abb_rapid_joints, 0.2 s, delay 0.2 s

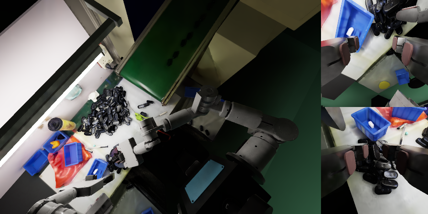R joints -11 112 20 -54 66 59 -2, 476 341 73, 23 65 -73, 94 -34 0, 49. L joints -150 -72 113 -105 -69 149 -23, 440 453 113, -8 0 -100, -63 -77 5, 102. Camera 383 5 1037, 14 -15 -98, -70 -72 1
T_ROB_R: MoveAbsJ [-11.3,111.7,20.0,-53.6,66.4,58.9,-1.7], vmax, fine, tool0;
T_ROB_R: g_MoveTo 49.2;
T_ROB_L: MoveAbsJ [-150.0,-72.2,113.3,-105.1,-69.0,149.0,-22.6], vmax, fine, tool0;
T_ROB_L: g_MoveTo 102.0;

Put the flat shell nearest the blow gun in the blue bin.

T_ROB_R: MoveAbsJ [-9.1,110.9,21.3,-55.1,67.5,61.0,-0.9], vmax, fine, tool0;
T_ROB_R: g_MoveTo 48.3;
